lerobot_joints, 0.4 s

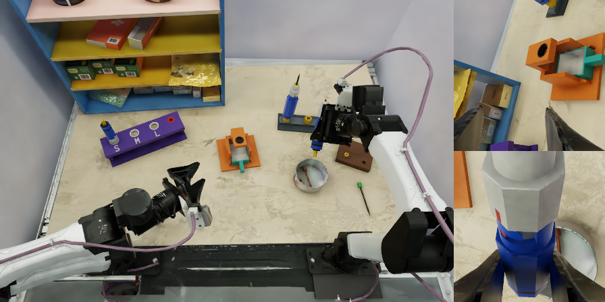R joints 1 74 62 -41 -16 7, 311 -244 175, 57 29 -77, 7 -95 -31, 30. L joints -68 28 23 -2 -15 52, 165 87 234, 60 -79 -13, -54 -28 -79, 43. Camera -165 22 949, 49 0 -87, -1 -100 0
{"right_j1.pos": 0.8, "right_j2.pos": 73.6, "right_j3.pos": 62.0, "right_j4.pos": -41.3, "right_j5.pos": -15.9, "right_j6.pos": 7.3, "right_grip.pos": 35, "left_j1.pos": -68.4, "left_j2.pos": 28.2, "left_j3.pos": 23.0, "left_j4.pos": -2.2, "left_j5.pos": -14.5, "left_j6.pos": 51.7, "left_grip.pos": 50}

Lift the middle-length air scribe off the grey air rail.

{"right_j1.pos": 7.7, "right_j2.pos": 69.1, "right_j3.pos": 67.0, "right_j4.pos": -60.8, "right_j5.pos": -21.8, "right_j6.pos": 13.2, "right_grip.pos": 0, "left_j1.pos": -74.5, "left_j2.pos": 40.2, "left_j3.pos": 20.3, "left_j4.pos": 19.6, "left_j5.pos": -14.2, "left_j6.pos": 64.0, "left_grip.pos": 50}
